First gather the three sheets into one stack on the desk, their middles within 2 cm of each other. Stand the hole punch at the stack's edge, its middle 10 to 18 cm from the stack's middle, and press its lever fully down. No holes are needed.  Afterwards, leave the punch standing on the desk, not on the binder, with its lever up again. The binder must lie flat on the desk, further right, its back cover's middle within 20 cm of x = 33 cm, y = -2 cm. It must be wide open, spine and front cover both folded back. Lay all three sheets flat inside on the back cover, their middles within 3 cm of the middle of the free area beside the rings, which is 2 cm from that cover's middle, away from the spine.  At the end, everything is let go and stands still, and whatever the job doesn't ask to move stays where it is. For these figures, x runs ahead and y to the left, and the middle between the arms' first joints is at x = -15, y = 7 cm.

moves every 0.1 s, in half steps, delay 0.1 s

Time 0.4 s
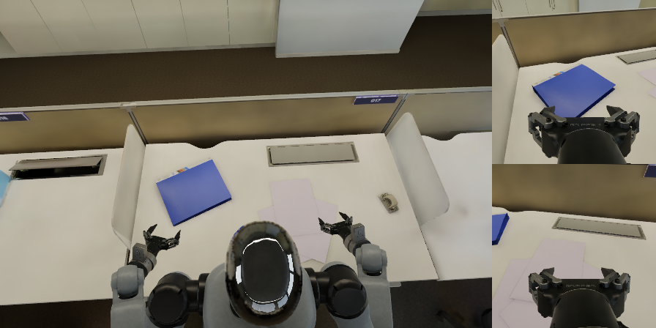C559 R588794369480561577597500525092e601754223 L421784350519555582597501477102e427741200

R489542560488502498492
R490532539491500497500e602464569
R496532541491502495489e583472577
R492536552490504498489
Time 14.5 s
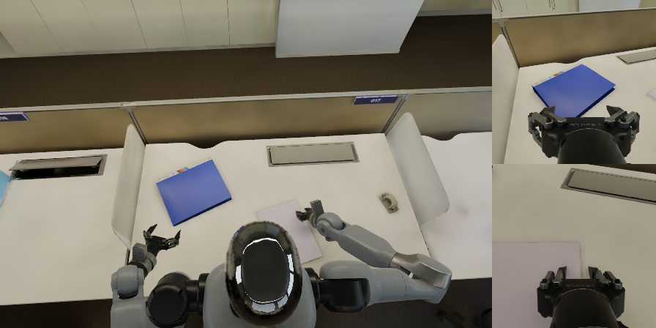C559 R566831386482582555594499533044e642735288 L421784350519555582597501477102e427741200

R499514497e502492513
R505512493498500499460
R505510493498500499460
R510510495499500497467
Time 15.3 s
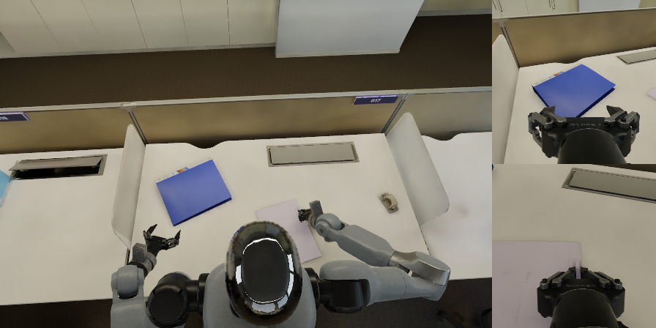C559 R565832386481581555594500533009e642734289 L421784350519555582597501477102e427741200

R509474499
R512442502
R520444533503510499492
R526462563504518499492
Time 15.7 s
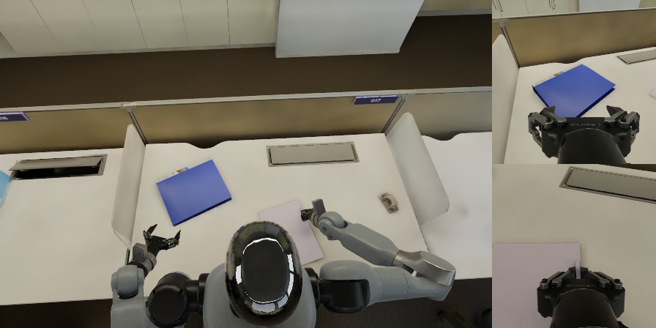C559 R569826387484582554595499530009e643732289 L421784350519555582597501477102e427741200

R525480558502518501492
R529486562504518501492
R534492566504520501492e490512528
R534494566502520501492e488510532
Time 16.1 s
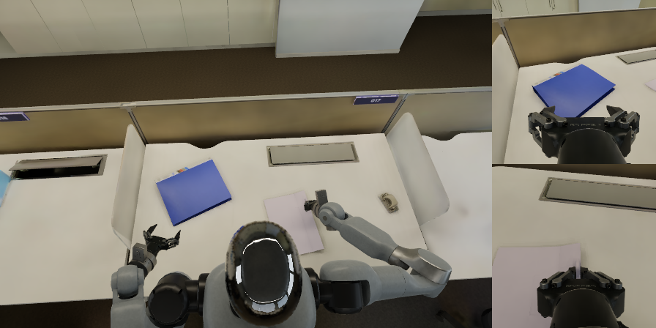C559 R576825398491582556599499516009e641735293 L421784350519555582597501477102e427741200

R535494566502520501492
R534500566501520503492
R532500563504520501492
R534500566504520501492
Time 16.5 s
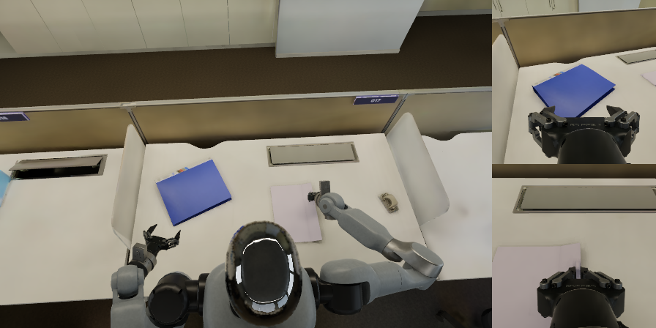C559 R584826410500582557600499502009e638739299 L421784350519555582597501477102e427741200

R534502566501522503492e479516539
R528498553502516501492e487504536
R513508535504508499492
R503526520
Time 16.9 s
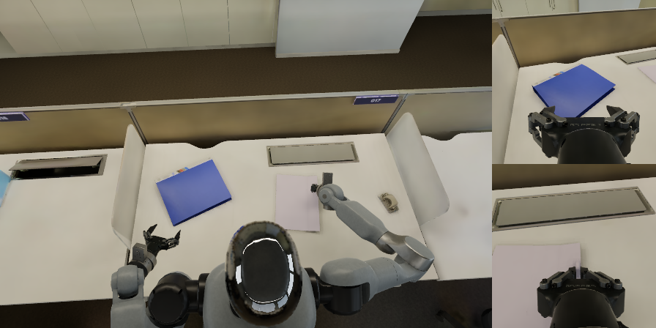C559 R589827418506582557600499492009e636741304 L421784350519555582597501477102e427741200

R496518511501502503514
R496504505499502502514
R494494504502500501512
R493492506
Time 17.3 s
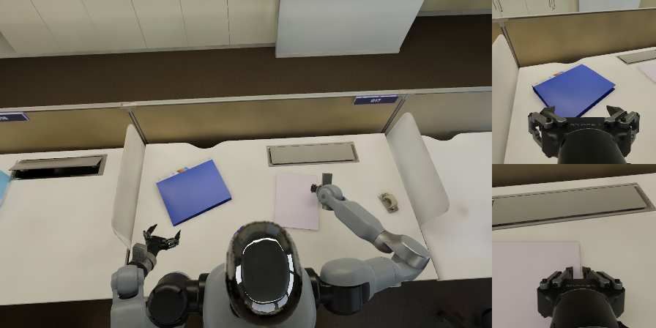C559 R590831420507582557599499490021e634743305 L421784350519555582597501477102e427741200

R492492505
R492494505
R494494504
R501474503501500503507
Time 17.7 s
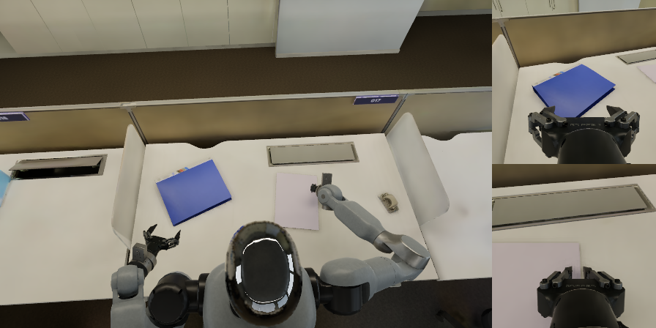C559 R590831420506582557600499490022e635742305 L421784350519555582597501477102e427741200

R509454499500500500507
R515442499501500498512e522460499
R511444500502500501509e522458499
R511466500501500498506
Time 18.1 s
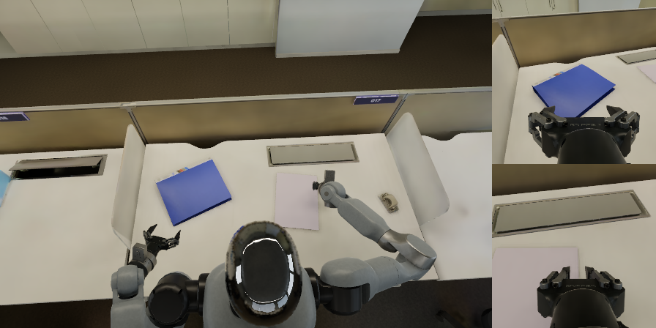C559 R591821419506582557600500490034e637738304 L421784350519555582597501477102e427741200

R504490499
hold
hold
hold
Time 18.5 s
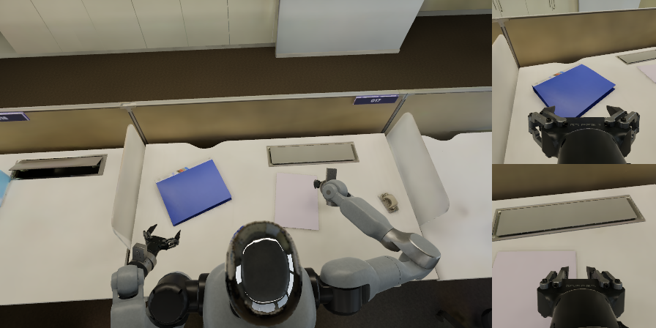C559 R592820419506582557600499490035e639734303 L421784350519555582597501477102e427741200

hold
R528500487500496500505
R556498476500492500505
R562500476501494498500
R556502476500494500508
R560502471500492500507
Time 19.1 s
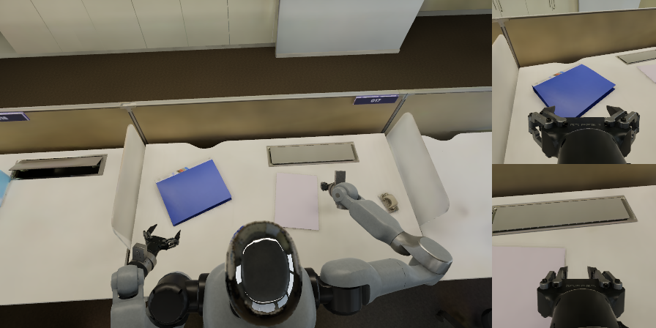C559 R600819416503581558600500495041e643729298 L421784350519555582597501477102e427741200

R577500469499492497505
R553502479
R553502479499496497507
R556502474500492500507
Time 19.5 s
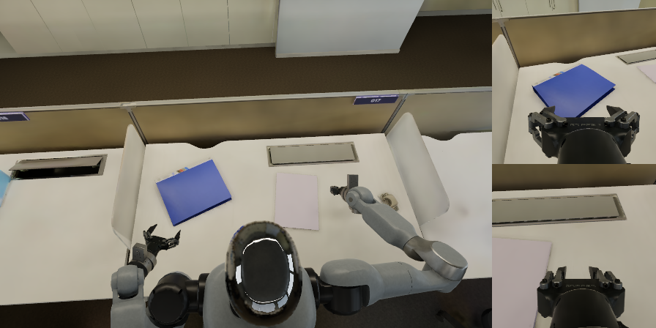C559 R611819411499582558600500501048e647720292 L421784350519555582597501477102e427741200

R580502468499492497505
R555502478
R553502479501496498507
R556500474500492500507
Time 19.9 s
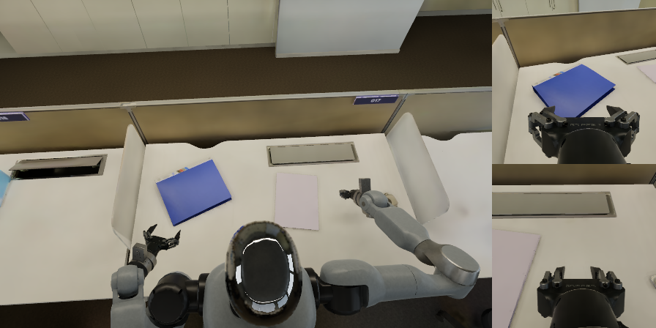C559 R621818407496581558600500507054e649712287 L421784350519555582597501477102e427741200

R583502466499492497505
R554500479
R553502477498496499507
R556500474500492500507
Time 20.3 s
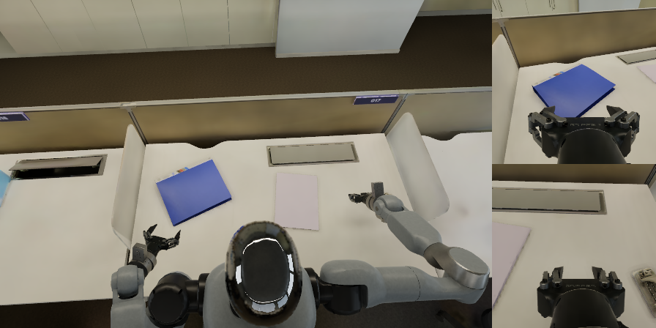C559 R632818402494582557599500511060e650707284 L421784350519555582597501477102e427741200

R584500469499494497505
R553504477
R554502479501496498506
R556500474500490500506
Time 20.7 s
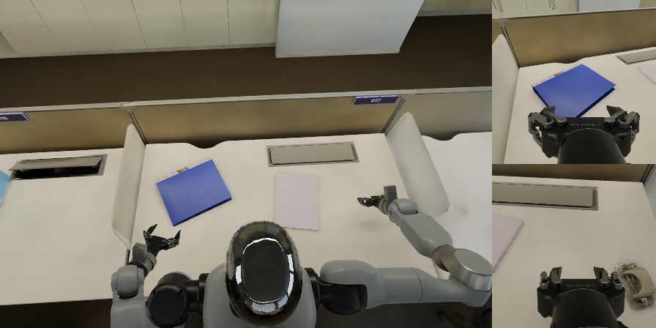C559 R642818397489581557599501517066e650702282 L421784350519555582597501477102e427741200

R583502464499492497505
R557500478
R556502476499496497507
R556500474498492499507
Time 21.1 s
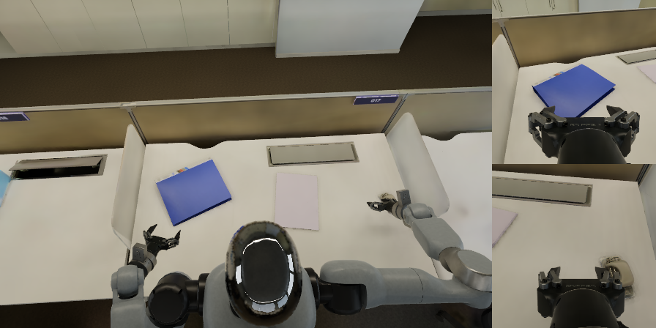C559 R653818393487581557598500521072e650700281 L421784350519555582597501477102e427741200

R580500468499492497505
R555500478
R556502476499496497507
R554500475500492500506
